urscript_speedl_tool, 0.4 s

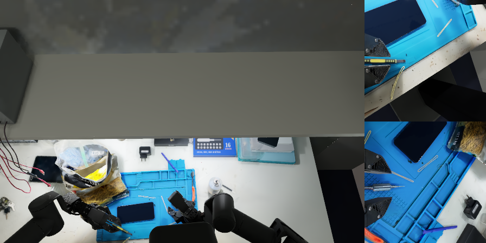R -37 1231 226, -42 82 40, 69 0 72, 42. L -281 1230 135, 52 82 -25, -43 0 -90, 16. Camera 1296, -1 89 45, 100 1 0

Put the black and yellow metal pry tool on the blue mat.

speedl(in_tool([0.001, 0.000, 0.006, 0.00, 0.00, 0.00]), a=5) # right
rq_move(157) # right
speedl(in_tool([0.002, -0.001, 0.006, 0.00, 0.00, 0.00]), a=5) # left
rq_move(218) # left
